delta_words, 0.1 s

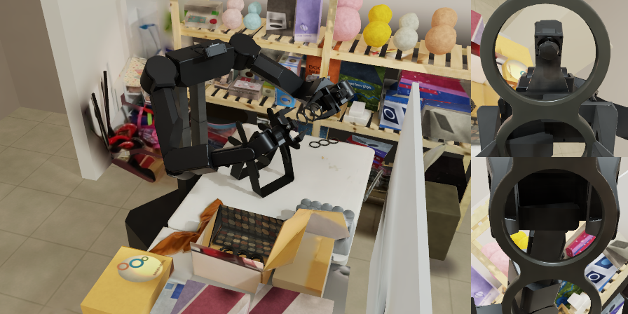R 228 806 1416, 77 -22 60, 55 69 -46, 84. L 261 769 1394, -77 21 -60, -55 -70 46, 50. Base. Camera 1233, 0 56 83, 100 0 0

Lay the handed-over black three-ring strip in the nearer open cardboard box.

R right 0 open 1 L right 2 down 1 near 1 tipaway 0 close 11 B500500500
